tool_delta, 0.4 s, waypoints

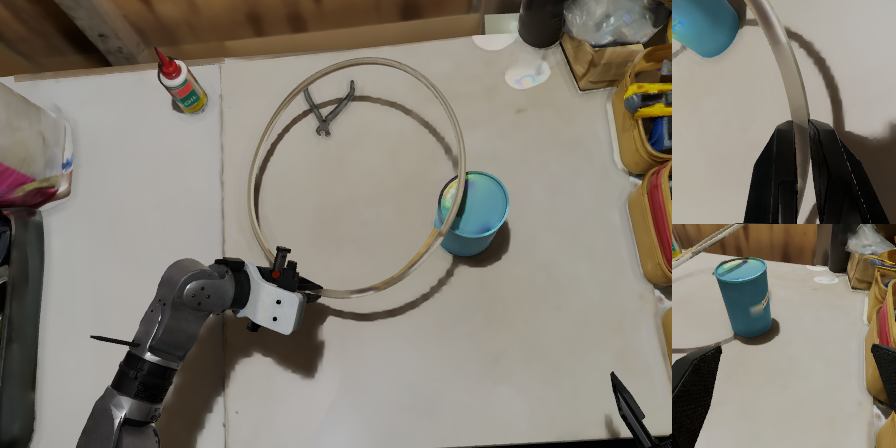R 272 665 14, -36 24 90, 93 1 37, 82. L -100 759 109, 72 69 6, -26 35 -90, 7. Camera 858, -9 96 26, 100 10 0

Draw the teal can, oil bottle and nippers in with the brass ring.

R500500500 L442462510506470477493
